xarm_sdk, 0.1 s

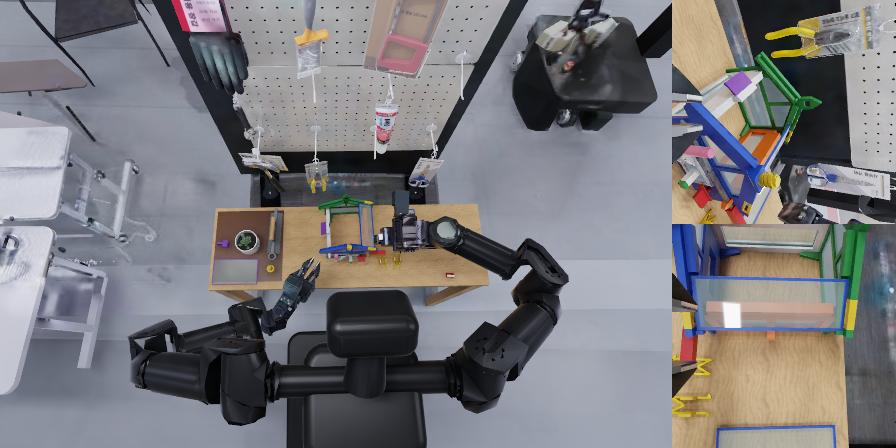R 381 -114 219, 16 21 -97, 1 -98 -21, 38. L 311 114 204, 81 -48 -33, -51 -86 0, 17. Camera 63 48 1354, 32 -1 -95, -3 -100 0
right.set_servo_cartesian([381.1, -114.3, 218.7, -167.9, -8.9, -1.1])
right.set_gripper_position(304)
left.set_servo_cartesian([311.5, 114.5, 203.9, 179.3, -70.7, -29.8])
left.set_gripper_position(135)

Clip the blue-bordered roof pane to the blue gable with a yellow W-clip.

right.set_servo_cartesian([351.2, -121.2, 209.4, -175.0, -12.1, -0.8])
right.set_gripper_position(296)
left.set_servo_cartesian([311.5, 114.5, 203.8, 179.3, -70.8, -29.8])
left.set_gripper_position(134)
